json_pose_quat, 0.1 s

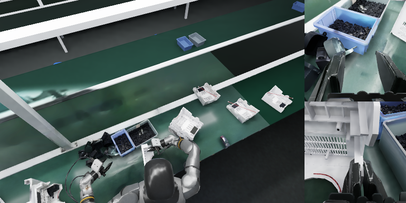R 270 45 54, -15 86 -49, 99 17 0, 3. L 199 286 126, 73 -55 -41, -60 -80 0, 37. Camera -104 32 1154, 57 -3 -82, -8 -100 -2
{"right": {"position": [0.270, 0.045, 0.054], "rotation": [0.384, -0.556, -0.662, -0.325], "gripper": 0.003}, "left": {"position": [0.199, 0.286, 0.126], "rotation": [0.173, 0.795, -0.267, 0.515], "gripper": 0.037}}

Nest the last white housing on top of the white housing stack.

{"right": {"position": [0.267, 0.045, 0.063], "rotation": [0.383, -0.554, -0.665, -0.323], "gripper": 0.000}, "left": {"rotation": [0.172, 0.795, -0.267, 0.516], "gripper": 0.038}}
